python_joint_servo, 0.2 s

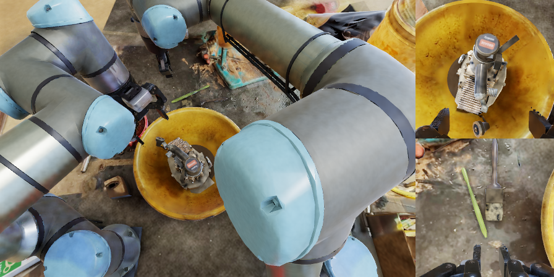R joints 119 -59 73 -103 -94 -70, 548 150 191, 2 -6 -100, -98 -18 -1, 23. L joints 59 -110 122 -102 -110 -85, 306 159 243, -19 -28 -94, -81 59 -1, 88. Camera 68 14 747, 39 0 -92, 1 -100 0
right.servo_j([2.080, -1.036, 1.267, -1.804, -1.635, -1.224])
right.gripper.move(0.023)
left.servo_j([1.021, -1.922, 2.137, -1.781, -1.916, -1.480])
left.gripper.move(0.088)

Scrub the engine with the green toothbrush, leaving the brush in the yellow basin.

right.servo_j([2.123, -0.991, 1.308, -1.893, -1.733, -1.475])
left.servo_j([1.066, -1.902, 2.185, -1.849, -1.982, -1.509])
